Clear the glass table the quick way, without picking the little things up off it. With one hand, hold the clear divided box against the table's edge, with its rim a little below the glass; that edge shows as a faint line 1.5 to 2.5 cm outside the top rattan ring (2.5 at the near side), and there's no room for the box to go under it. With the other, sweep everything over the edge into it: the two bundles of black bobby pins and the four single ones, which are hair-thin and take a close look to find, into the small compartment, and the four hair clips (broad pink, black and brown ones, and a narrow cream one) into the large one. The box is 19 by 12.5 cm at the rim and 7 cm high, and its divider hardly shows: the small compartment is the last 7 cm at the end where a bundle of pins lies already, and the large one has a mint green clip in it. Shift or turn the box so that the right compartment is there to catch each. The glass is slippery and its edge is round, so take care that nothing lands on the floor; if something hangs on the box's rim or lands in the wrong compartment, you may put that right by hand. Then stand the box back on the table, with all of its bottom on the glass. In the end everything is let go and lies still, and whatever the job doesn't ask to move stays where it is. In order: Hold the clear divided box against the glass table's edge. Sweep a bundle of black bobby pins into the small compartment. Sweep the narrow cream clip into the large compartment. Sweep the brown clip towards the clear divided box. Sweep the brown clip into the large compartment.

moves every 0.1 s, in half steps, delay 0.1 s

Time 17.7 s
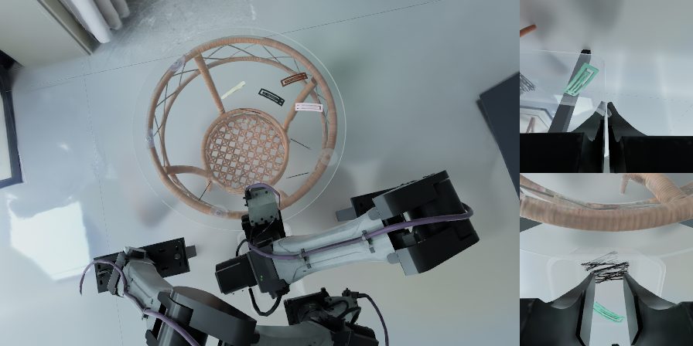C579 R507700249491589544597499522030 L521711208497599513522514403002

R493432525503492494500
R494414532505486497500
R457426537502466500506
R420444541497448506506
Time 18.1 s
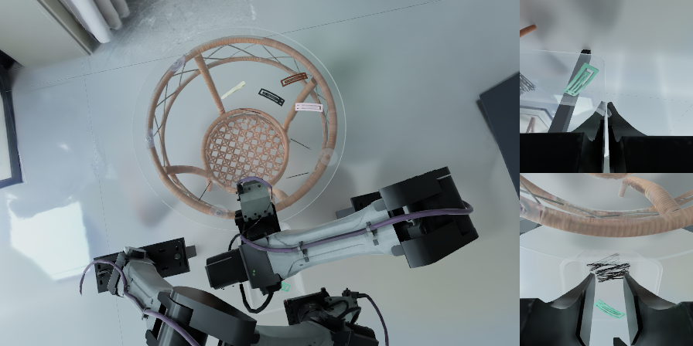C579 R504693252492589544597497525031 L521711208497599513522514403002

R384468557497428506512
R358486566497414508509
R344500568497404506514
R340508565497398506509
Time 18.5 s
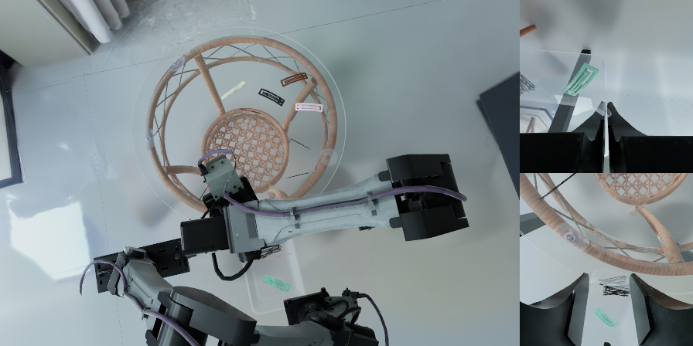C579 R490687264481590539586497550045 L521711208497599513522514403002

R343508561495398507513
R343504559494402509509
R369510550493418507509
R398520539493434503505
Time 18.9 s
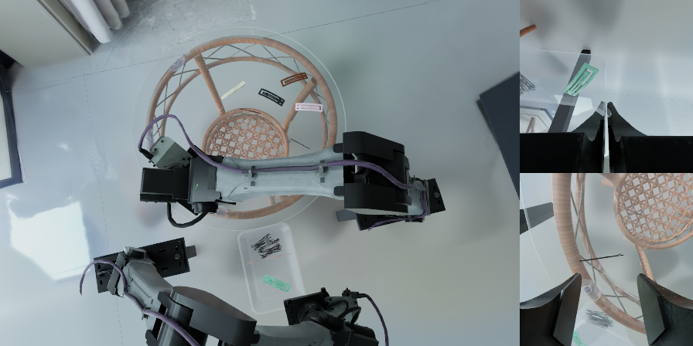C579 R469689278470592526559496580061 L521711208497599513522514403002

R427512511495456505500
R442502494494472509500
R463496481494484509500
R473496481494490509500
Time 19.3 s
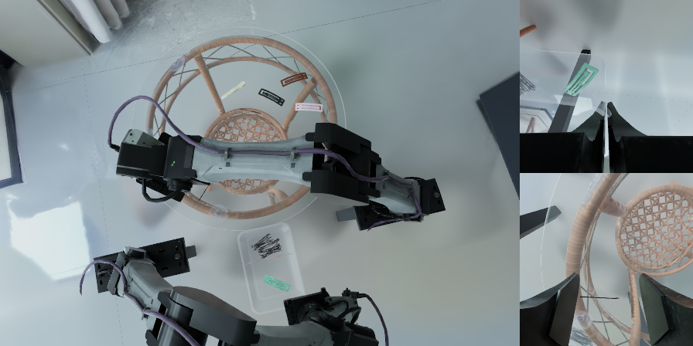C579 R458690283464591519543498590064 L521711208497599513522514403002

R481502482495492507500
R483504483495492505500
R483504483495492505500
R483504483495494505500
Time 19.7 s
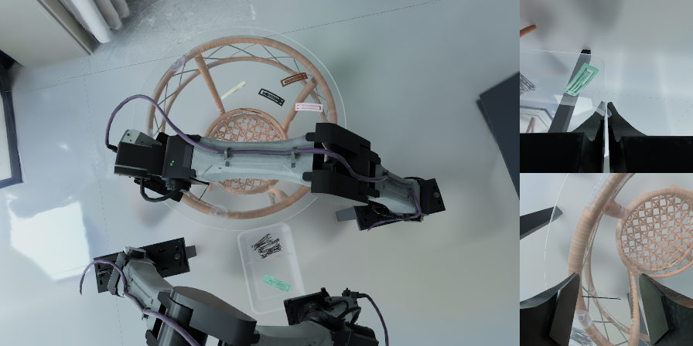C579 R457690283463591519542498591064 L521711208497599513522514403002

R482502487495494505500
R483500491497496506500
R487496496499498506500
R488496498501500506500
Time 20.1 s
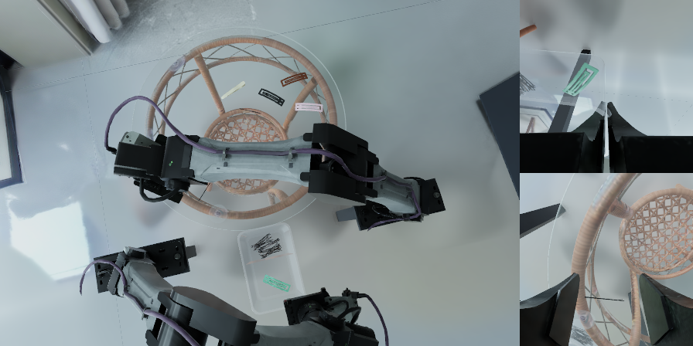C579 R457691282463592516541500591064 L521711208497599513522514403002

R488496498501500506500
R492496499
R496498499
hold
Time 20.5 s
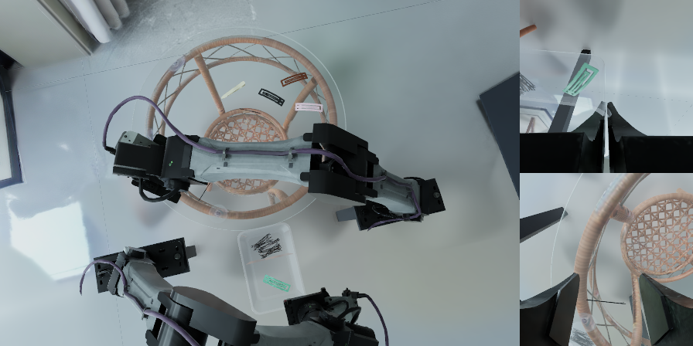C579 R455690282461591516540501591064 L521711208497599513522514403002

hold
R504500499
R504502499
R505502497
R505502497
R505502497
R504500499
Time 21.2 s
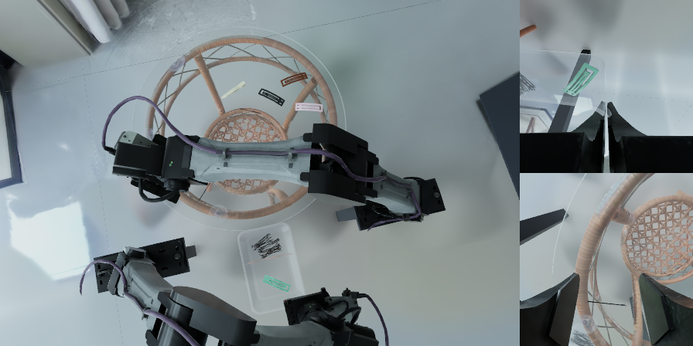C579 R455691282461590516540501591064 L521711208497599513522514403002

hold
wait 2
R500496500
R507504495502502500464
R514512490502504500464
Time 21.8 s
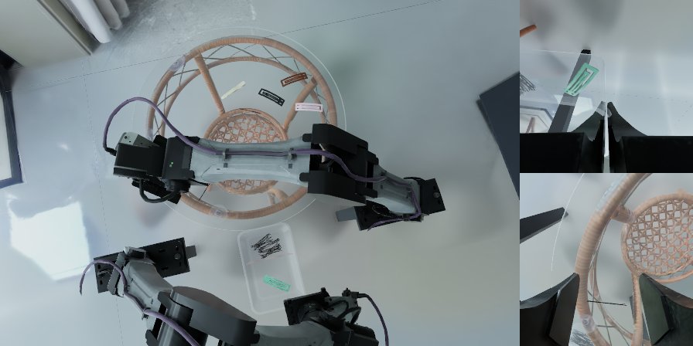C579 R456691282461591516540501592058 L521711208497599513522514403002

R519516487504504501477
R513502486505506505500
R497480495506508511500
R491472503506508511500
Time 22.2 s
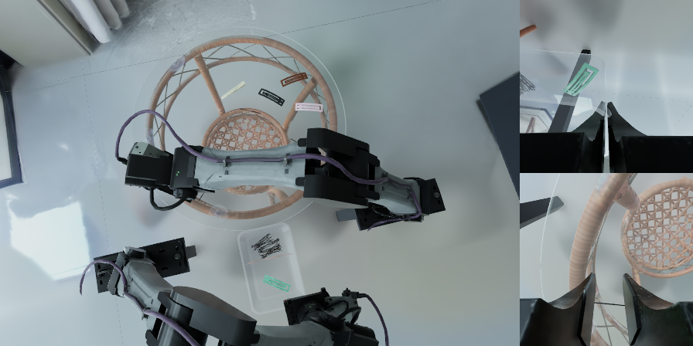C579 R460698279465592516540499592029 L521711208497599513522514403002

R488472508506508509500
R490472510505506509500
R492474511505506509500
R492474509505506507500
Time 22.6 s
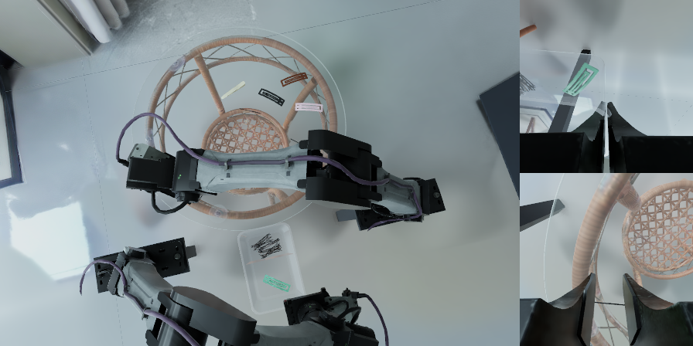C579 R460698278464592517540499591029 L521711208497599513522514403002

R492474509505504507500
R493480507503504505500
R498494500501502506500
R503510494501502506500
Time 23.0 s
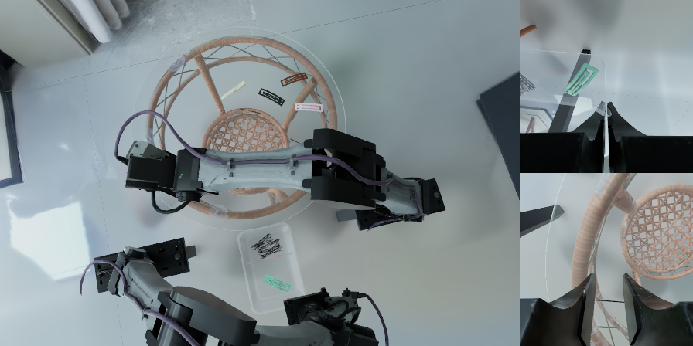C579 R459695279462590519542499591029 L521711208497599513522514403002

R518528489
R527538483
R534534480
R537522476
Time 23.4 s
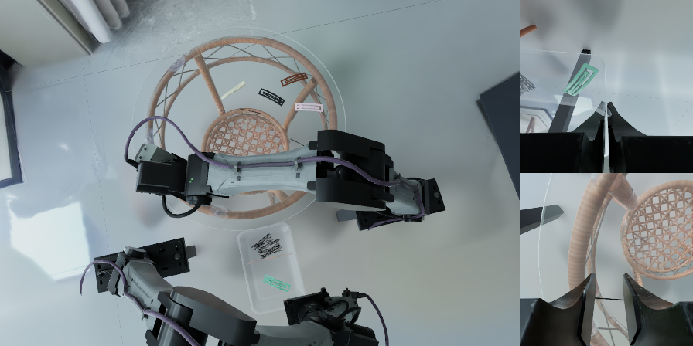C579 R463698278460589520543499590029 L522711208497599513522514403002

R551522475498502498500
R562524472497506493500
R577524467497516493500
R590524463497522493500
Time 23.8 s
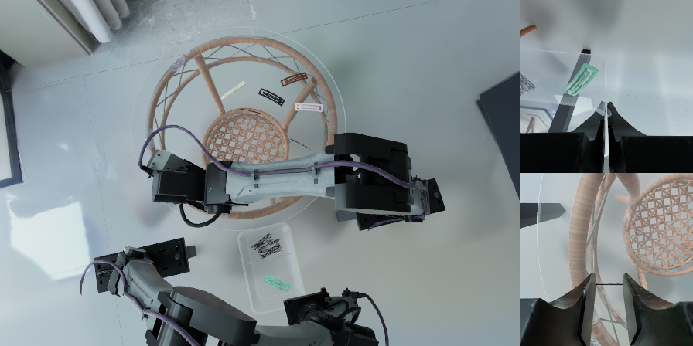C579 R469698274458588521545500589029 L522711208497599513522514403002

R620528456499534486500
R640532454500546480500
R636530453499554482500
R632528454501560482500
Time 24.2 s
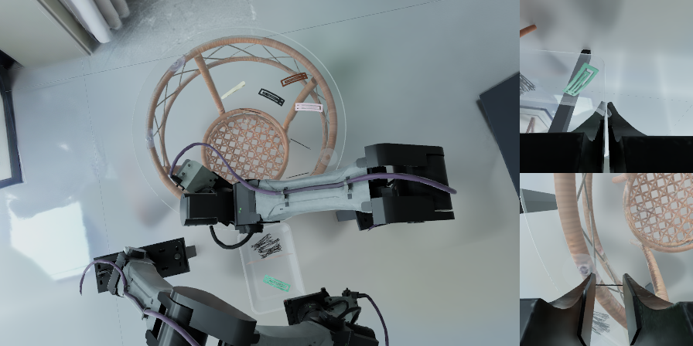C579 R483697266461588526557501582029 L522711208497599513522514403002

R622528455501548482500
R614528453504534480500
R617528448504520478500
R622528441506510479500
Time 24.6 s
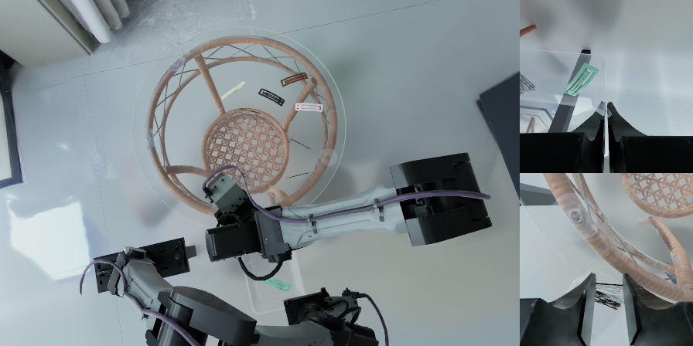C579 R496697256465588532572503570029 L522711208497599513522514403002

R591526457503506482500
R559524478502504486500
R532520504504506489500
R526518515504504489500
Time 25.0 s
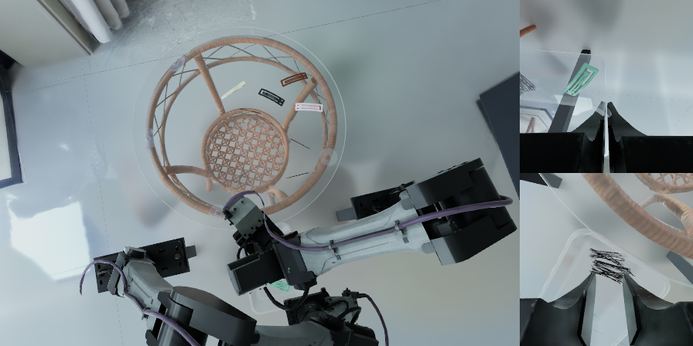C579 R504698246465588531572504569029 L521711208497599513522514403002

R525518517504504487500
R525518517506502487500
R524516514506502487500
R524516514506502487500
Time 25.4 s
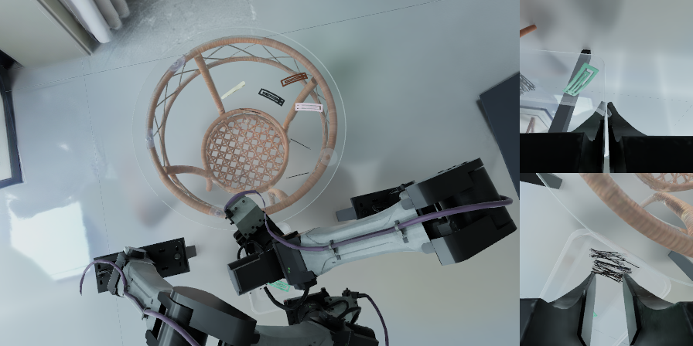C579 R504698246465589531573505569029 L521711208497599513522514403002

R523516516506502487500
R524516514506500489500
R520514512504500489500
R515514509504500491500
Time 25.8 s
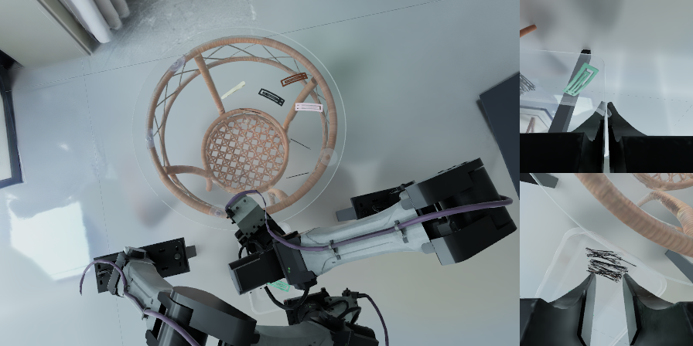C579 R506699247468589532573502568029 L521711208497599513522514403002

R509510506503500494500
R503508505
hold
hold
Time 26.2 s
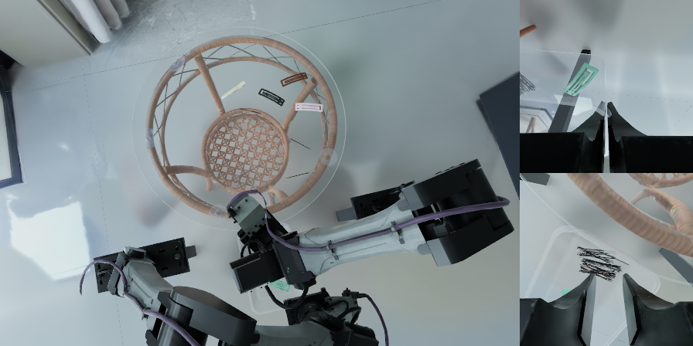C579 R507700248470589533573499568029 L522711208497599513522514403002

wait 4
R499480506501498496500
R500460512501496492500
R498428512499496492500
R489396504494496497500
R480388519491500505500
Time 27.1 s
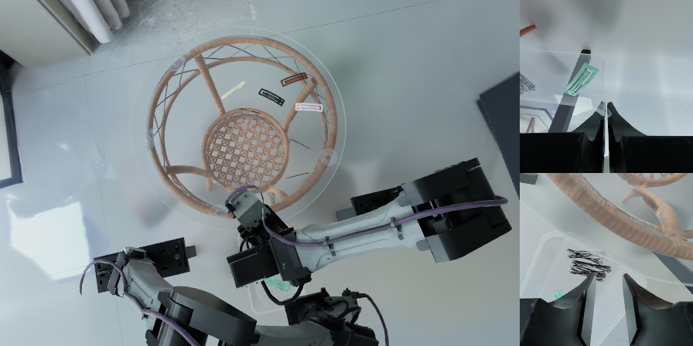C579 R508697251475590536573493568029 L522711208497599513522514403002

R479390537488506508500
R473424581488518510508
R464452609489528514508
R464474634490534510512
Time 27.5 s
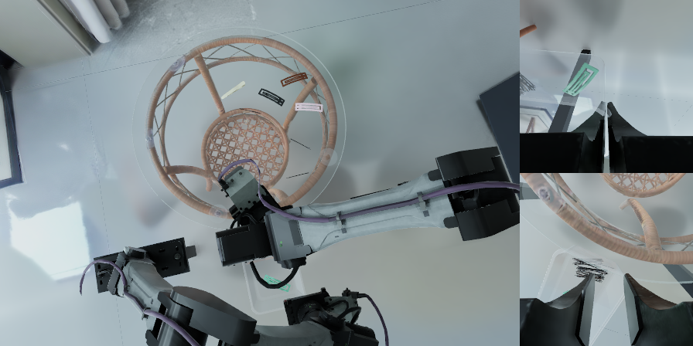C579 R505686261477590536580496560033 L522711208497599513522514403002

R460482643490536510507
R454482644492536513511
R449484647493536515507
R465488642492536509511
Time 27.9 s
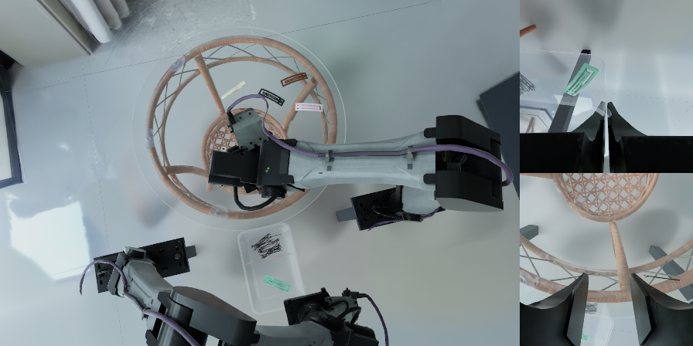C579 R504686288488591540593496537047 L522711208497599513522514403002

R475488642491538505507
R471488641493540507510
R471490639492542509506
R473496619494534509507
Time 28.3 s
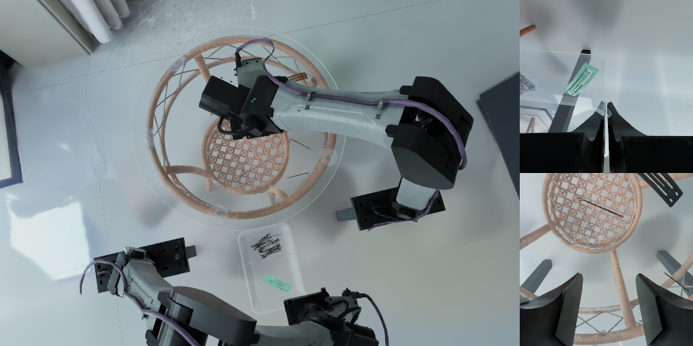C579 R502687315498591541599497512059 L522711208497599513522514403002

R472500603494528509500
R472496566500516510500
R470490543504506511500
R474484518504500511500
